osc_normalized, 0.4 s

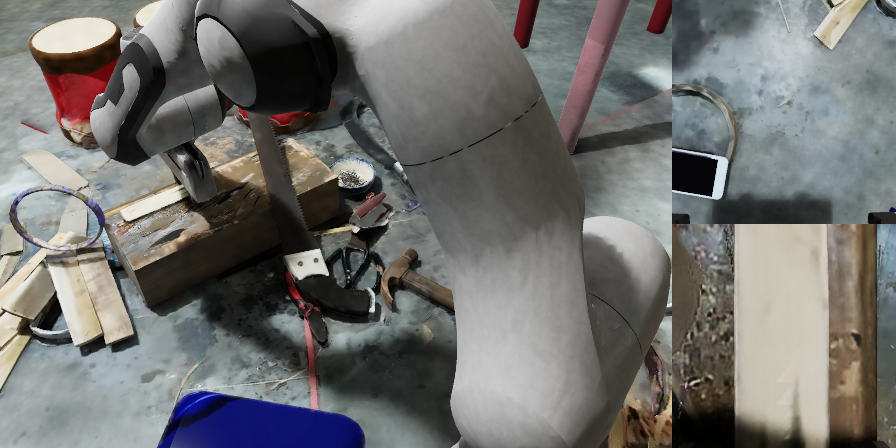R 650 -183 107, 0 0 -100, 100 4 0, 52. L 321 303 299, -5 1 -100, -2 -100 -1, 78. Camera -124 -8 729, 61 -38 -69, -54 -84 -2

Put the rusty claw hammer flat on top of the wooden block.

[-0.109, -0.072, 0.386, 0.005, 0.004, -0.177, -0.38, 0.000, 0.000, 0.000, 0.000, 0.000, 0.000, -1.00]
